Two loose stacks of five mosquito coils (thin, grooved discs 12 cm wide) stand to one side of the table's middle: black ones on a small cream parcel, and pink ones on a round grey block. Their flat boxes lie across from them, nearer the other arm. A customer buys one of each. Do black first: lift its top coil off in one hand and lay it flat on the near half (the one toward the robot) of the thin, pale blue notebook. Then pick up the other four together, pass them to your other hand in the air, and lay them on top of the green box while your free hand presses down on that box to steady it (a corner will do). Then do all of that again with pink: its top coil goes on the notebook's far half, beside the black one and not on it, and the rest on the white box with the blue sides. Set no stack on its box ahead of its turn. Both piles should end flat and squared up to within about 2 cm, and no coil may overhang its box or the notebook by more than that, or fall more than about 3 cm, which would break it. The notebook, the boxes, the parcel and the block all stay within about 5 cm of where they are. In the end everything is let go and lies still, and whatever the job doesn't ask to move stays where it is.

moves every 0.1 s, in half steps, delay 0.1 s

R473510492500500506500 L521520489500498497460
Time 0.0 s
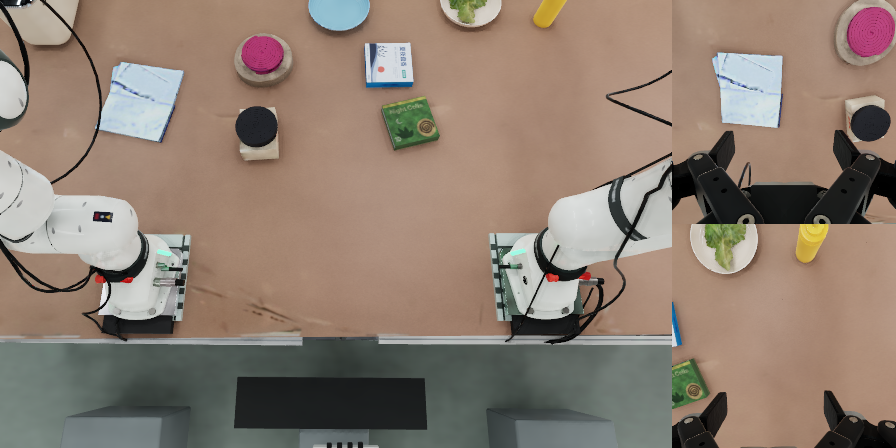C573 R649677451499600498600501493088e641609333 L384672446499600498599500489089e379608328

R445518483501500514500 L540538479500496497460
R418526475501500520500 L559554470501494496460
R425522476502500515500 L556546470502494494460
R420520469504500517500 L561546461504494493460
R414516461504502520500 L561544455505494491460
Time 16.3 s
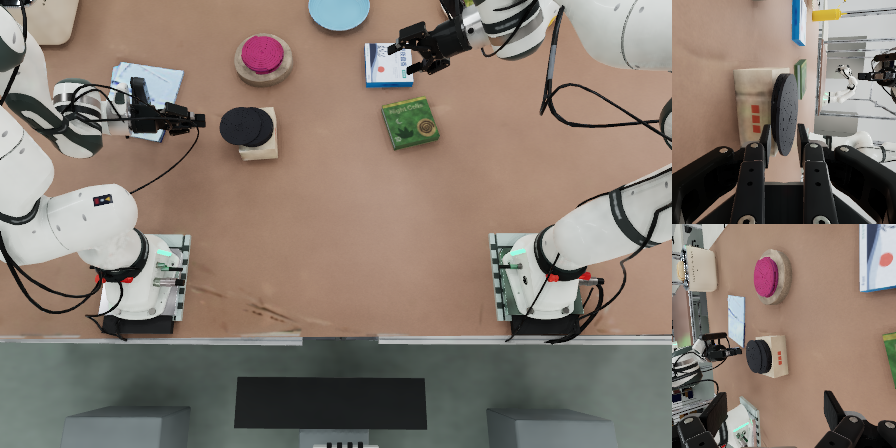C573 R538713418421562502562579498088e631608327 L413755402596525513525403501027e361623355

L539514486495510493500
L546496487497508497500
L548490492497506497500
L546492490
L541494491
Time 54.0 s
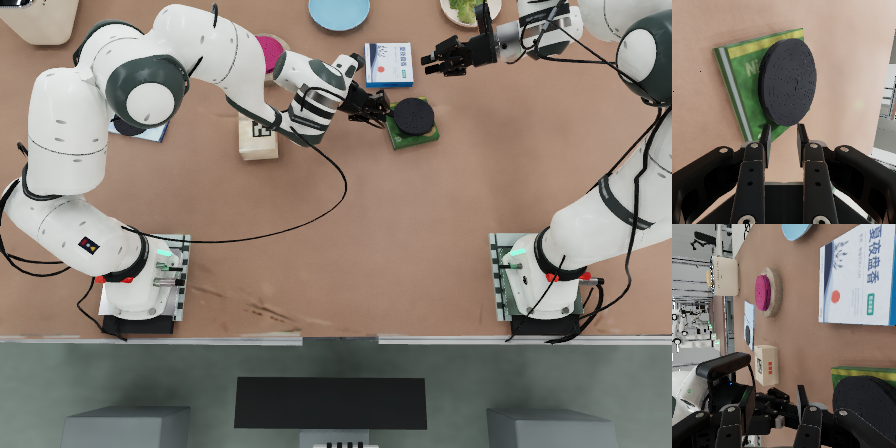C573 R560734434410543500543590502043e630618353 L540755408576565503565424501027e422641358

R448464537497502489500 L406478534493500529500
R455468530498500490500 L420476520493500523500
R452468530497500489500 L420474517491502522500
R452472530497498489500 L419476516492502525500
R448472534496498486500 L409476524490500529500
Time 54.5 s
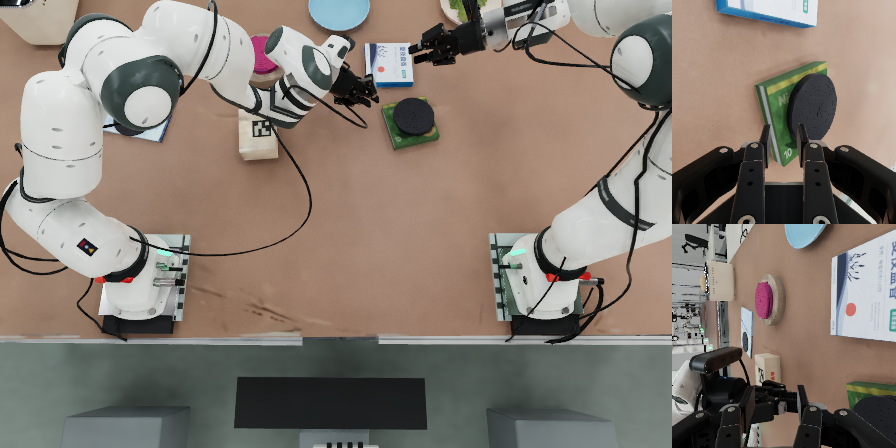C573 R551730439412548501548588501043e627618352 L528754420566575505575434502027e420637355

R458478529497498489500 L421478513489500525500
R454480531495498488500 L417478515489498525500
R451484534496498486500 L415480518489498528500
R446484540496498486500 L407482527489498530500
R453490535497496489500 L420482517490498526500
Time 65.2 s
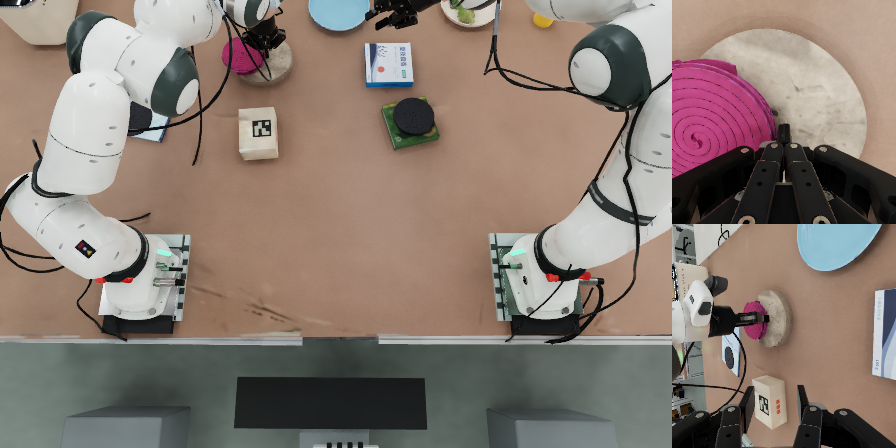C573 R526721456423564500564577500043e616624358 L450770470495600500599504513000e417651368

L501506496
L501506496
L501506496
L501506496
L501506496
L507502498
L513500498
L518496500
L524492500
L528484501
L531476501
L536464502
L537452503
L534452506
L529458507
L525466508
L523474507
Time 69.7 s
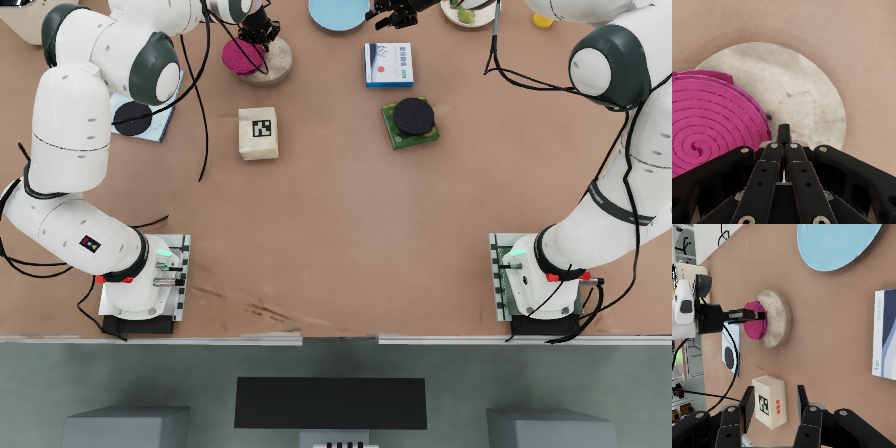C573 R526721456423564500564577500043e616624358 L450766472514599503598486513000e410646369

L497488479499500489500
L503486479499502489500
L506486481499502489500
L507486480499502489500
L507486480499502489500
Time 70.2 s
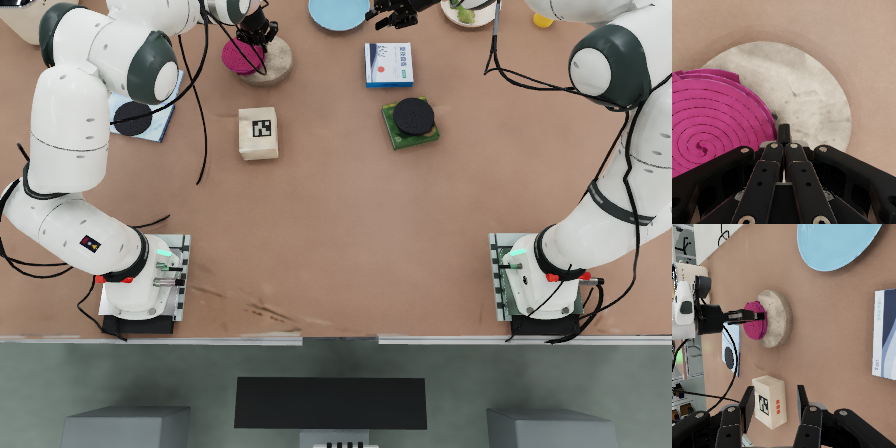C573 R526721456423564500564577500043e616624358 L449766472514599503598485514000e410645369

L503488481499502489500
L500494484498500493500
L497498489
L498504496
L503506500
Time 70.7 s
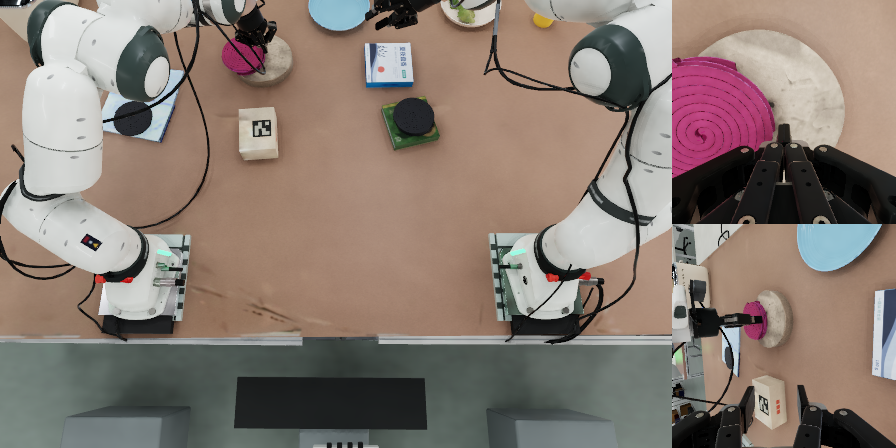C573 R526721456423564500564577500043e616624358 L449764469519598502597481513000e408642368

L503506503
L503504505
L500504506
L500504506
L500504506
L500504506
L500504506
L500504506
L500502506501500501540
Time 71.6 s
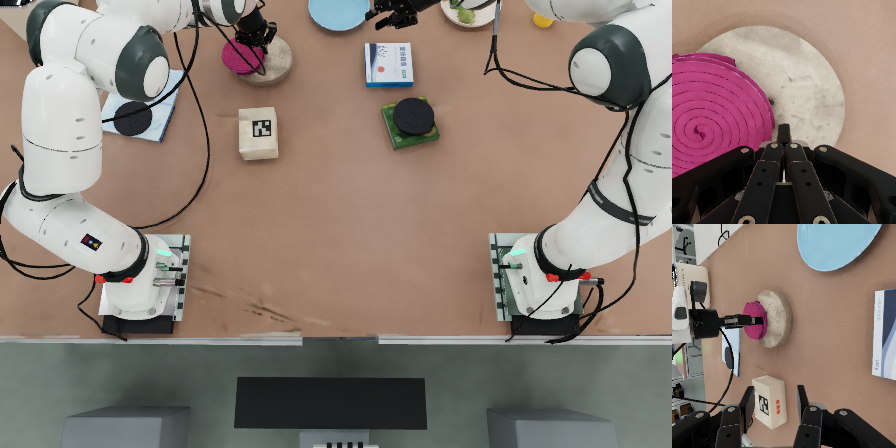C573 R526721456423564500564577500043e616624358 L450764469520598502597480513000e408642368

L500502506501500501540
L500502506501500501540
L502500504500500500540
L502500504500500500540
L500502503500500500526
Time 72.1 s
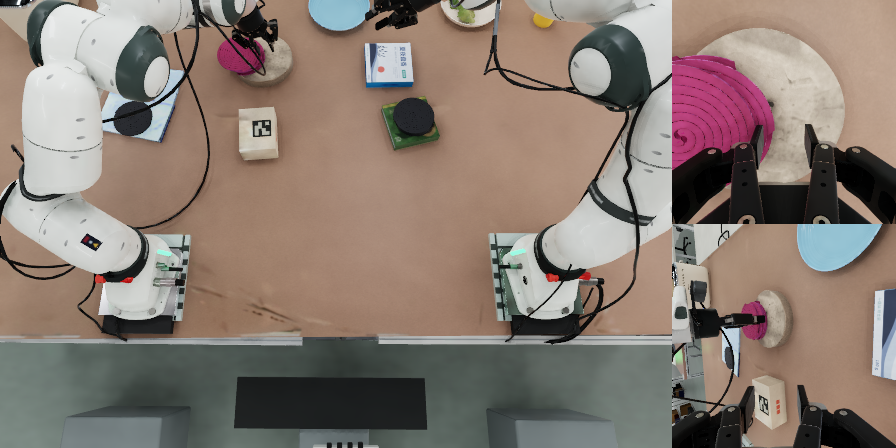C573 R526721456423564500564577500043e616624358 L450764469520598503597480513047e408642368

L500502500500500500514
hold
hold
hold
hold
L490464499501500496463
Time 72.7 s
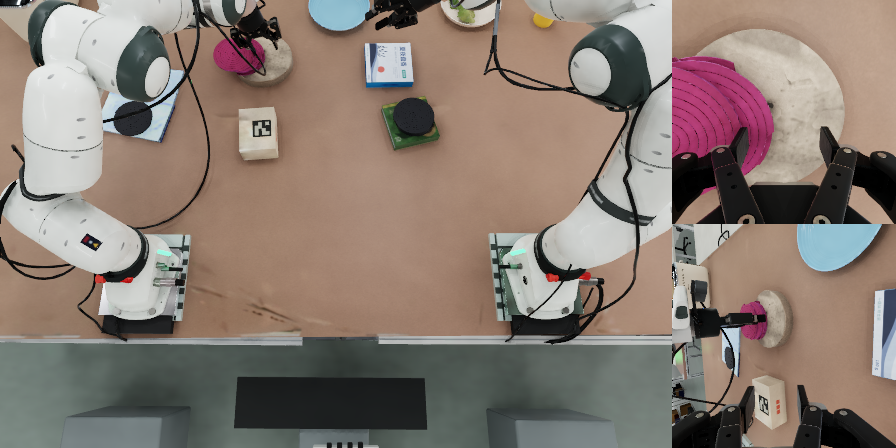C573 R526721456423564500564577500043e616624358 L450764470520598503597480513067e407642368

L480430498501500490463
L454430494503502476465
L428440484503502463481
L405462469503502452500
L394480459504502447500
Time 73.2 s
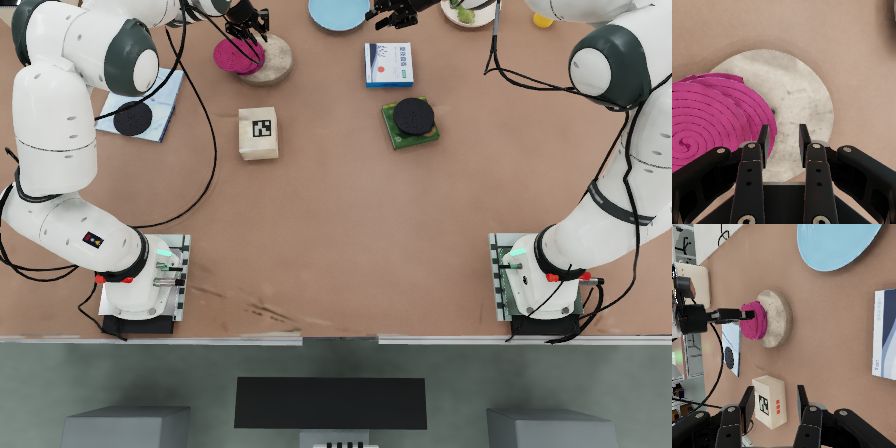C573 R526721456423564500564577500043e616624358 L445758473532595505594468513030e402639368

L397486457505502449500
L405484456507502450500
L417480455507502450500
L424476454507502447500
L424472456505504446500
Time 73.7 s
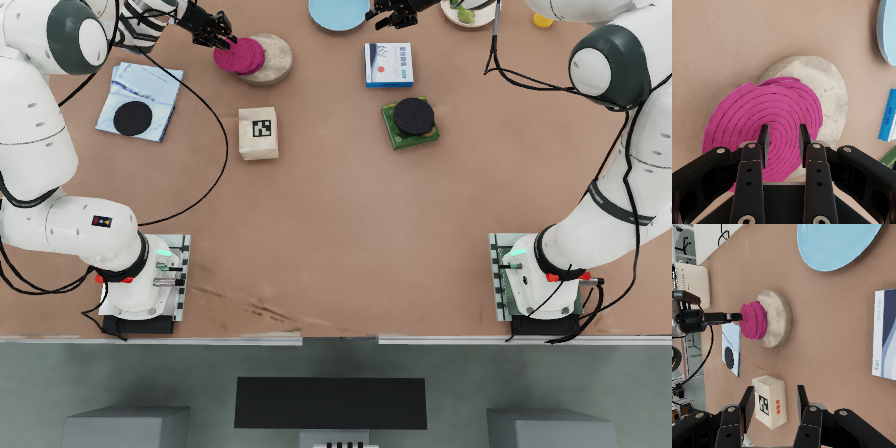C573 R526721456423564500564577500043e616624358 L423759471561579510578438511030e382636370

L423474461505504446500
L426480466507504444500
L429486472507504444500
L443506476507502450500
L457522488506502454500
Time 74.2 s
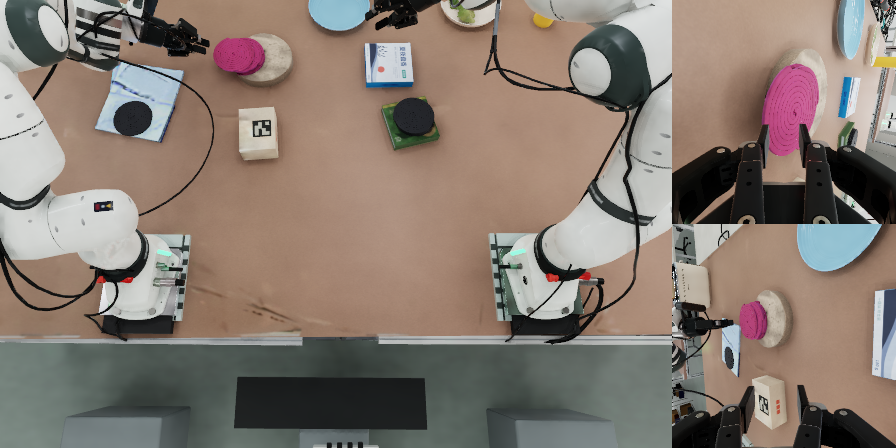C573 R526721456423564500564577500043e616624358 L403758465584552512552415508030e363640372

L484540497505502464500
L507550504503504473500
L533536508502504483500
L547514510502504489500
L556492509502504491500
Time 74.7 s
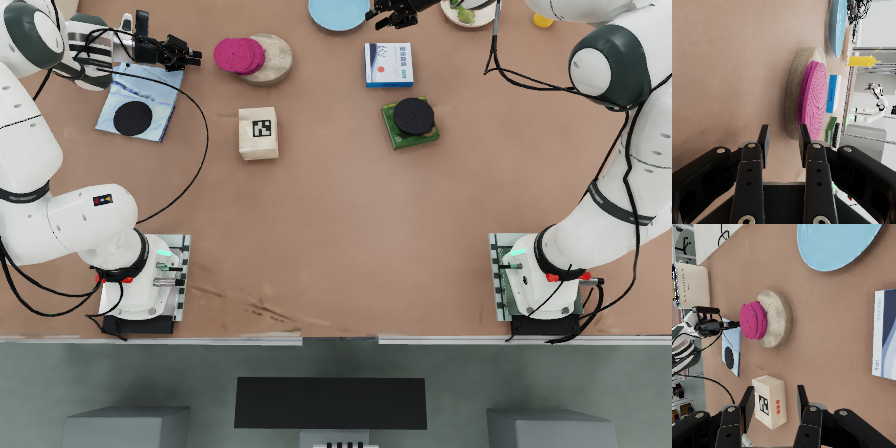C573 R526721456423564500564577500043e616624358 L400768465591540513539408506030e355651377

L554480508502502494500
L551480505
L547484504
L543488500
L531490498
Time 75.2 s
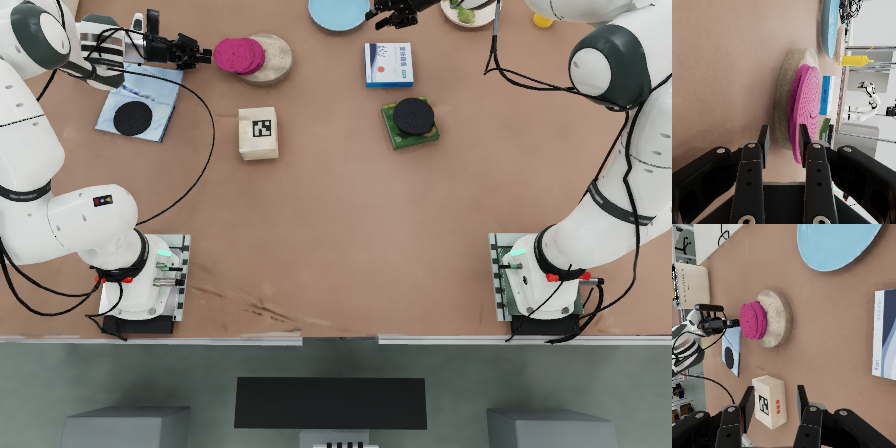C573 R526721456423564500564577500043e616624358 L407767466592537513537407505030e356653378

L528490496
L527490497
L530490497
L532490497
L531492495
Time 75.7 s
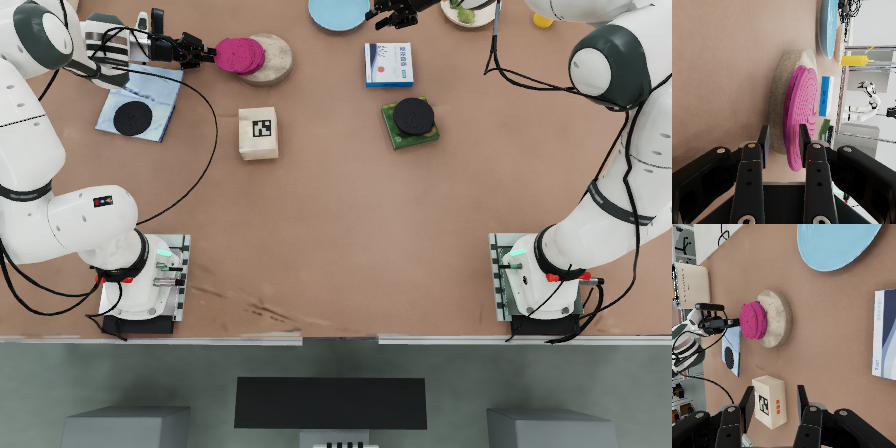C573 R526721456423564500564577500043e616624358 L410767467592537513537407505030e357652379

L527492494
L519492493
L517492493
L515492492
L512492492
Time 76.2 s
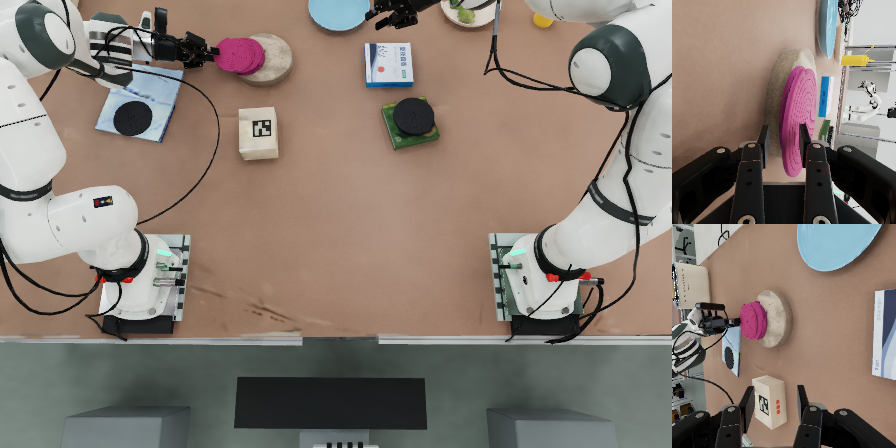C573 R526721456423564500564577500043e616624358 L413767467592537513537407504030e358652379

L508492491
L502494491
L497494492
L495492493
L494492495
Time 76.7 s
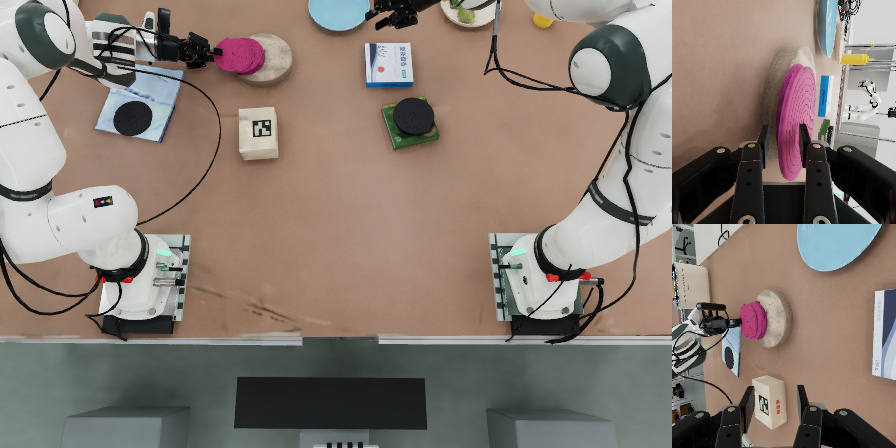C573 R526721456423564500564577500043e616624358 L414767467592537513537407504030e358652379

L496492496
L500494497
L501496499
hold
hold
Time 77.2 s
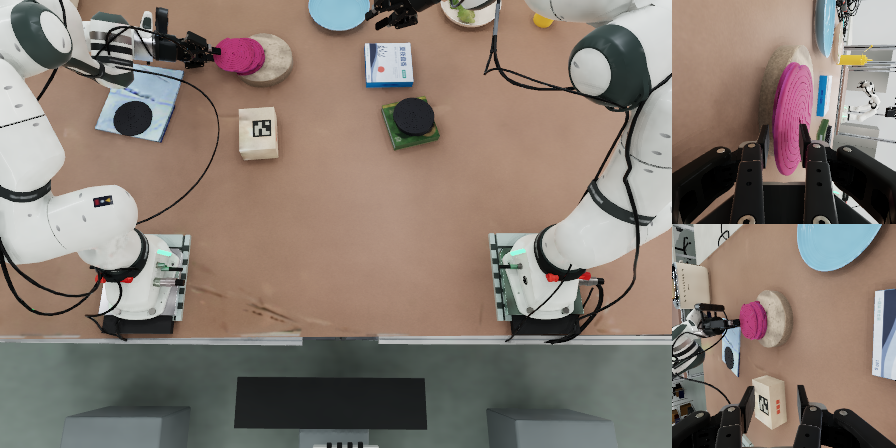C573 R526721456423564500564577500043e616624358 L414766466592537513537407505030e358651378

hold
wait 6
L500504500500502500470
L500504500500502500470
L500504500500502500472
L500504500500502500488
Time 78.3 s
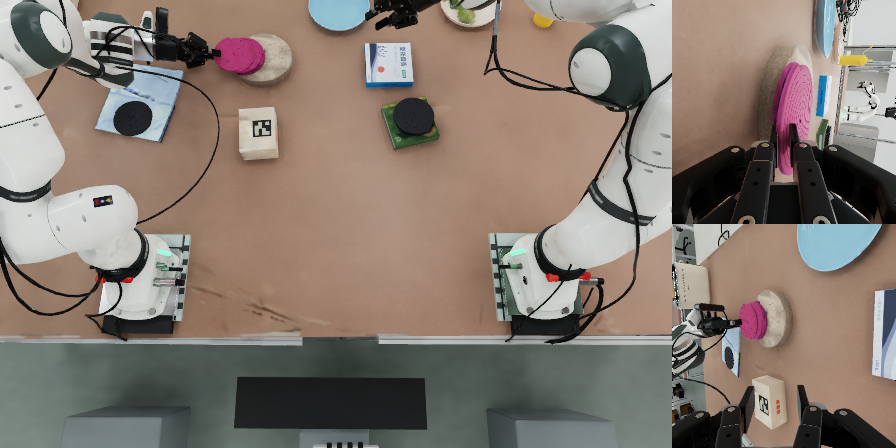C573 R526721456423564500564577500043e616624358 L414765466592537513536407505011e358651378

L500504500500502500491
L500504500499502501491
L500504500499502501491
L500504500
L500504500
L500504500
L500504500
L500506500
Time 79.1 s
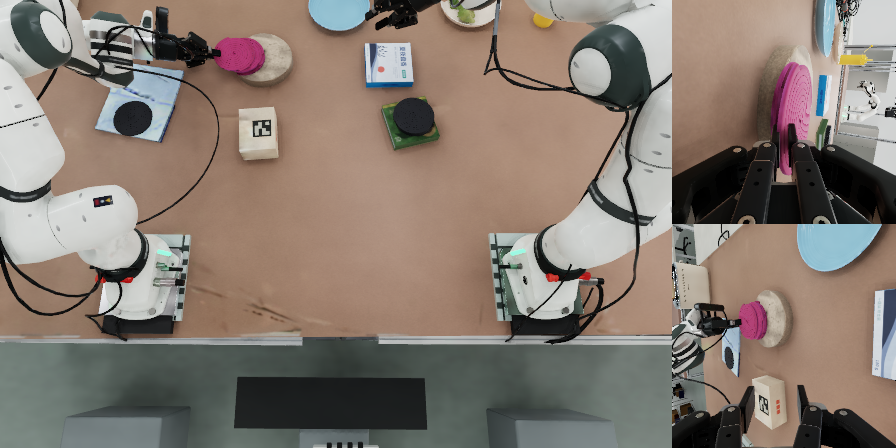C573 R526721456423564500564577500043e616624358 L414765467592537513537407505010e358651378

L500506500
L503476500
L507446501
L504416498
L500388497
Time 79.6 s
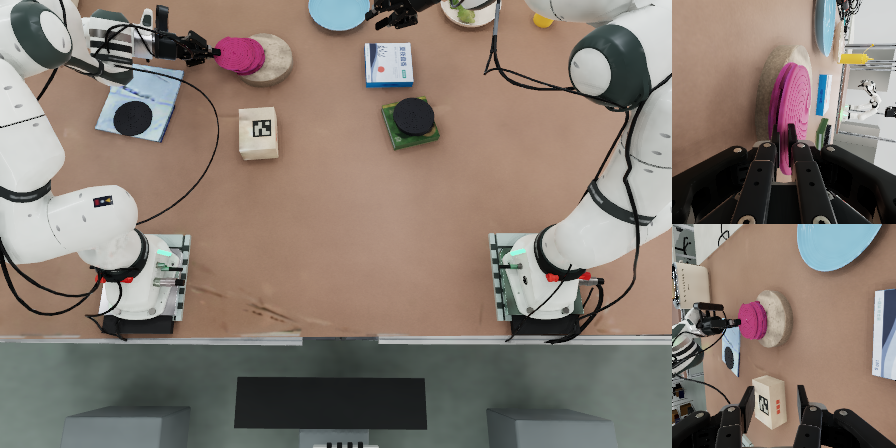C573 R526721456423564500564577500043e616624358 L414764467592537512537407505009e358650378

L467404489501498499492
L435430477500498500494
L410456466
L420468466
L419474465500496494500
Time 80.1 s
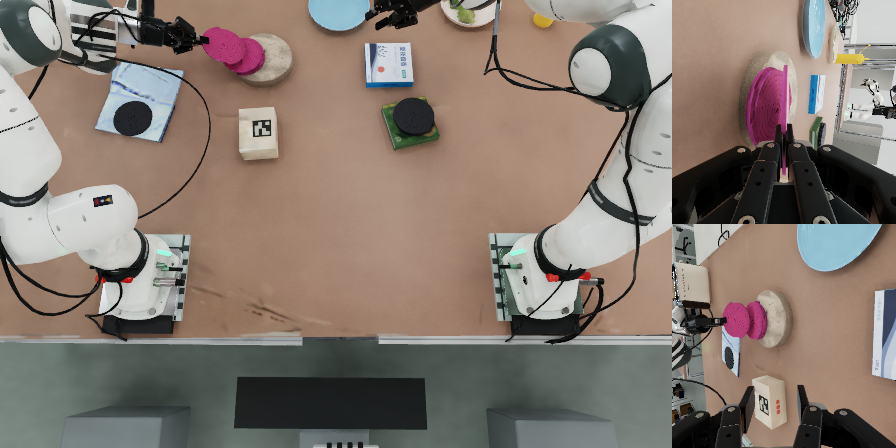C573 R526721456423564500564577500043e616624358 L406753468591540512539408505005e358644374

L421474465501496493496
L417474464502496494496
L433472467502496494496
L431476466505494494496
L428478463507492495496
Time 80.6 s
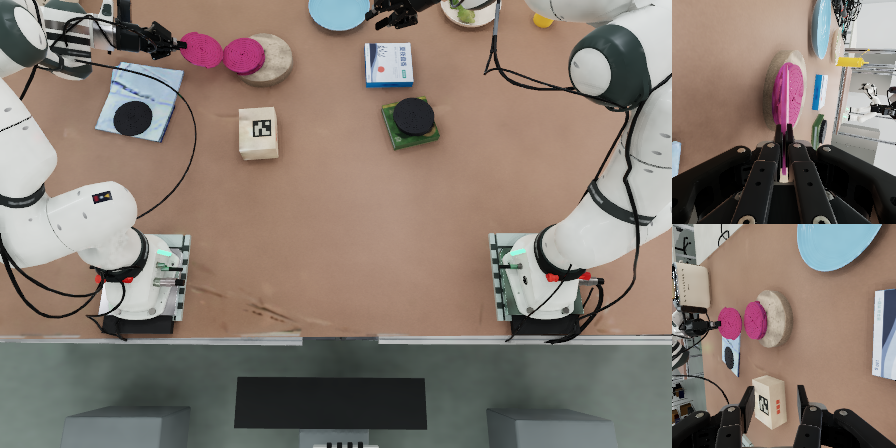C573 R526721456423564500564577500043e616624358 L391754464591539513539408508005e352644372

L421482456507492495496
L435478458507494495496
L432476459508494494496
L430476459508492494496
L421478456508492497496
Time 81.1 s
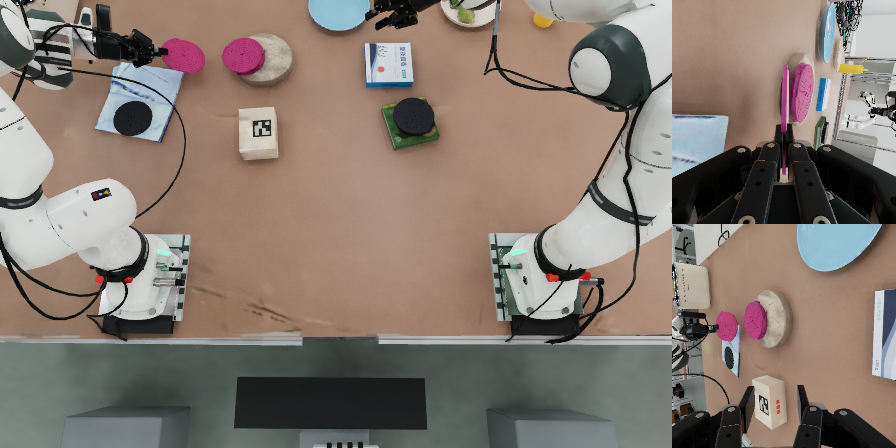C573 R526721456423564500564577500043e616624358 L375756459590539518538408511005e346644369

L437476463508494497496
L433476461510494495496
L431478463510492495496
L424480459510492495496
L438480464510494495496
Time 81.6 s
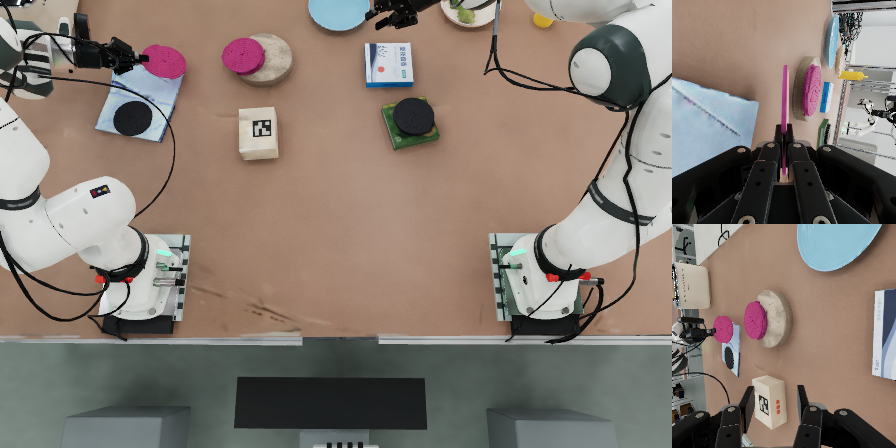C573 R526721456423564500564577500043e616624358 L362758455589540522538408513005e342644367

L441490467508494494496
L449498470508494494496
L453506474510494495496
L460506478510496495496
L472508486511498494496
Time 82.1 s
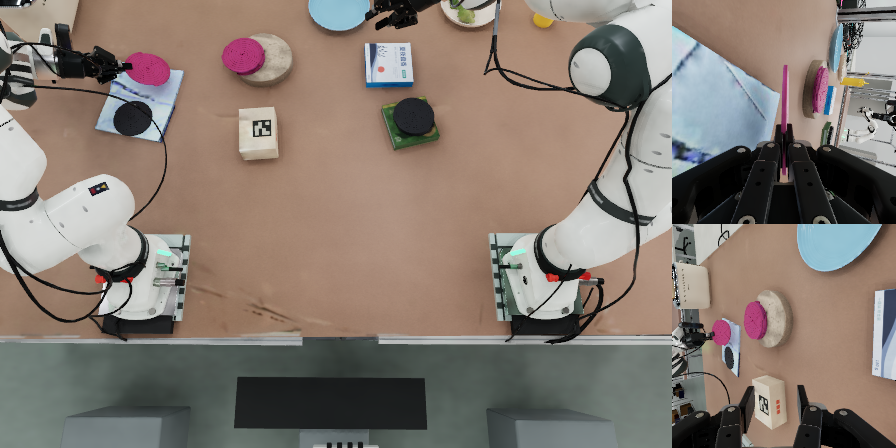C573 R526721456423564500564577500043e616624358 L351760450588540525538409515005e337645365

L483508493511500494496
L489506498511500494496
L492504500510502495496
L492502503510502495496
L489500503510500495496
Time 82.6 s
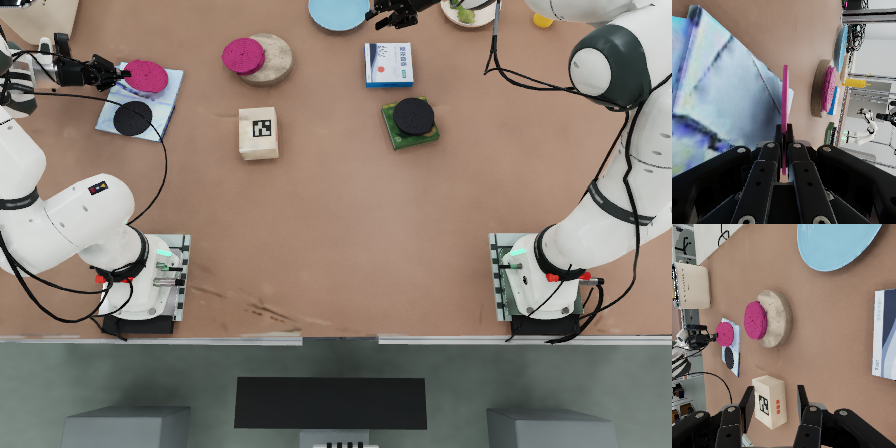C573 R526721456423564500564577500043e616624358 L348765448588540526537408515005e335648365

L489500503510500495496
L487498502511500497496
L489496503511500497496
L490496502511500497496
L490494502511500497496
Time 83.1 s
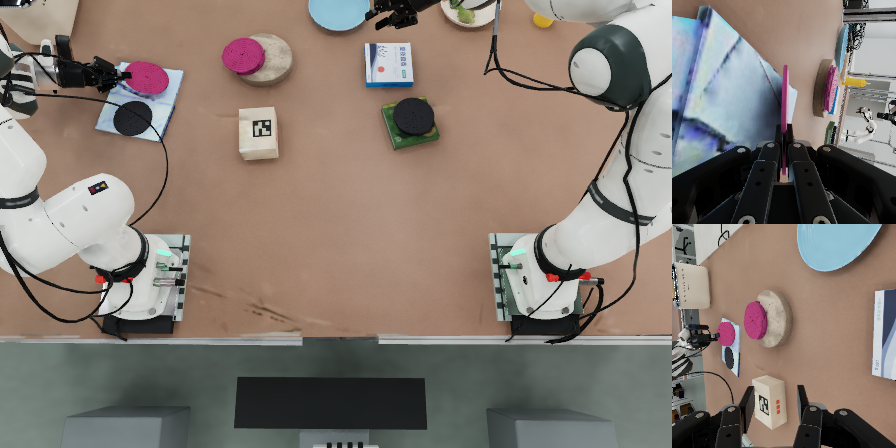C573 R526721456423564500564577500043e616624358 L348767448588539526536408515005e334650366

L490494502510500498496
L490494502510500498496
L490494502510500498496
L490494502508498497496
L492494503505498497496
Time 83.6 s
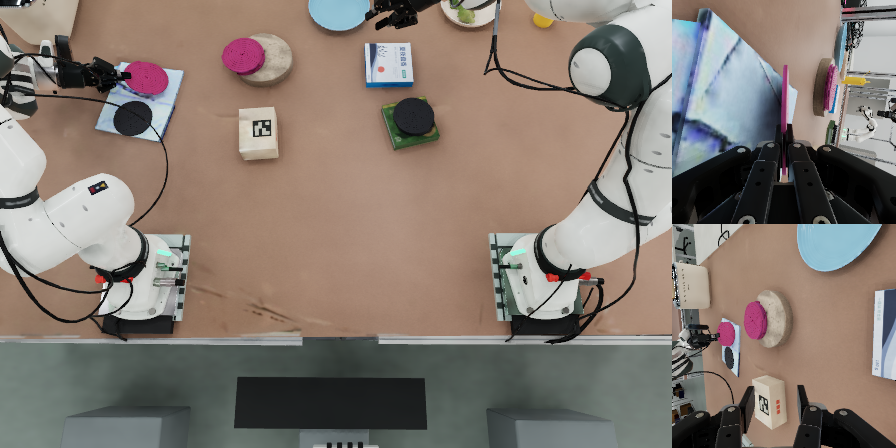C573 R526721456423564500564577500043e616624358 L347767447589539526537408512005e334650366

L496492504
L502492507
L506492508
L507492507
L507492507
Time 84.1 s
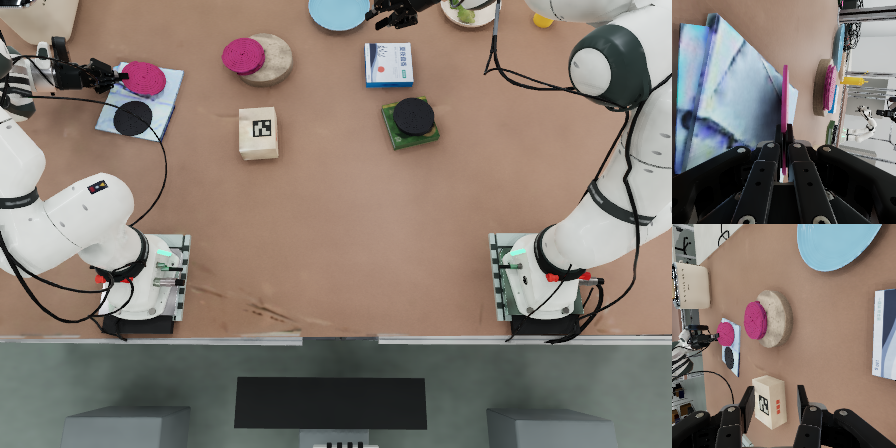C573 R526721456423564500564577500043e616624358 L346767447589538527536407511005e333651366

L506494505
L504496504
L503496503
hold
hold
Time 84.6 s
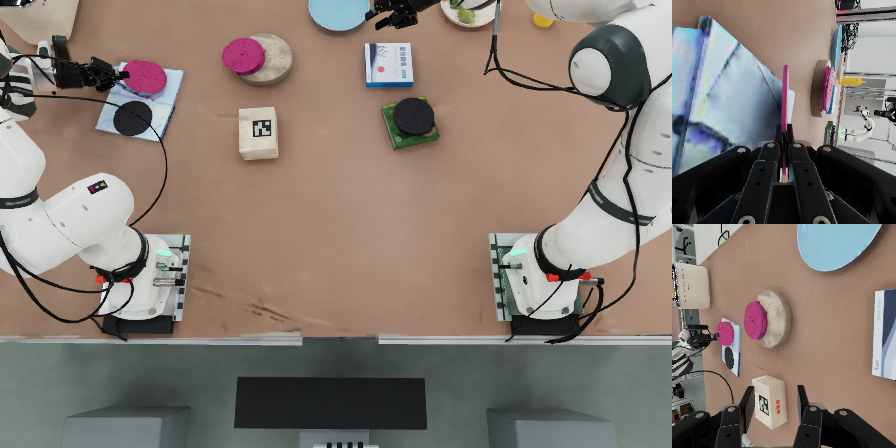C573 R526721456423564500564577500043e616624358 L346766448589537527535407511005e333651366

hold
hold
hold
L500504497498500506540
L497508497496500510540
L496512496495500514540
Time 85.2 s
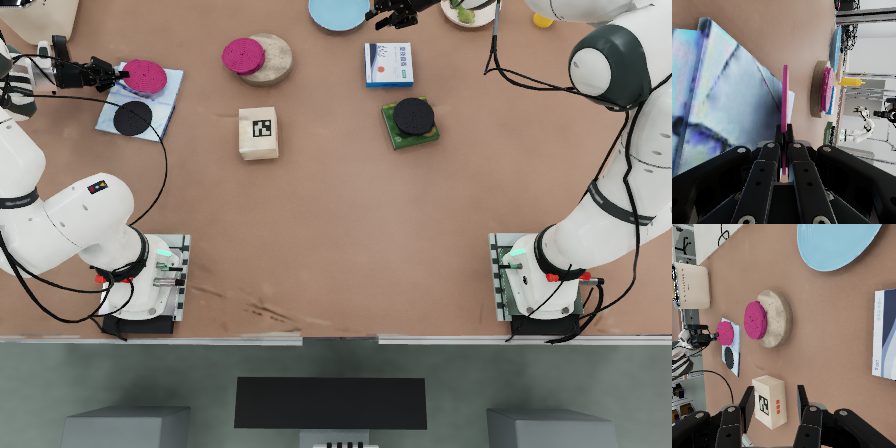C573 R526721456423564500564577500043e616624358 L346766448589537527535407511018e333651366

L493516496494500519528
L472512486493500517515
L452508476494500516500
L472476478495502512500
L498446485495506509500
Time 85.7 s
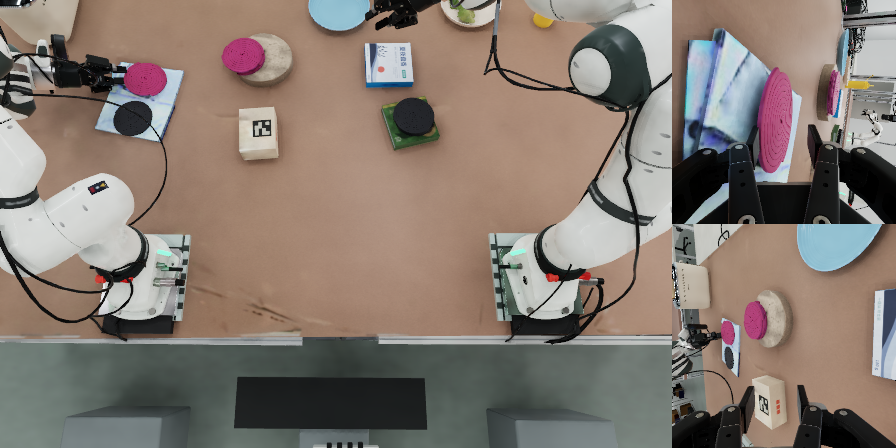C573 R526721456423564500564577500043e616624358 L343767449587541529539409512046e334650366

L541448496495510506500
L574462501493512505500
L595486504493514505500
L581504499492510506500
L575514503492508506500
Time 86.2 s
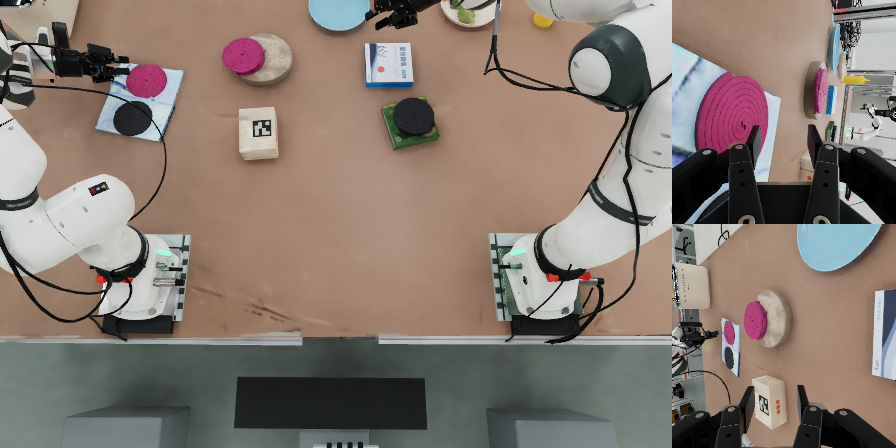C573 R526721456423564500564577500043e616624358 L352759452588540525539408509046e338645365

L573514508493506505500
L577512515495506503500
L562510515496504504500
L566512519496504504500
L572516521496504504500
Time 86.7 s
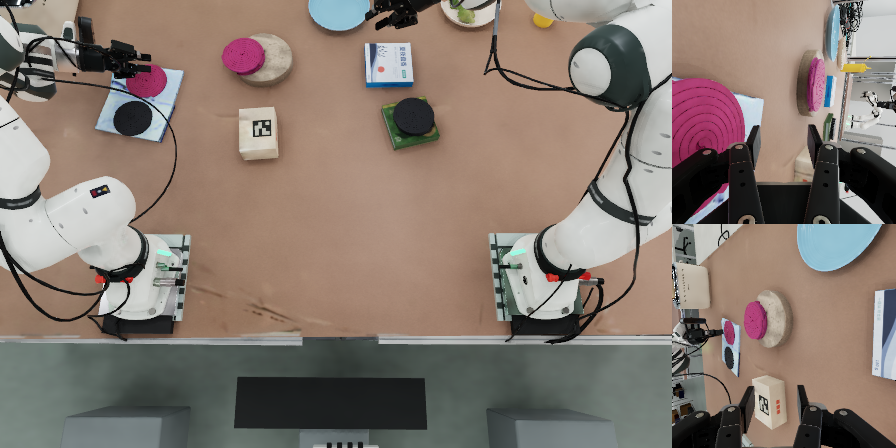C573 R526721456423564500564577500043e616624358 L367760455590540518539408506046e343645369

L581516526496504504500
L566518522496502504500
L568520523496502504500
L569522524495502503500
L580522528496504502500
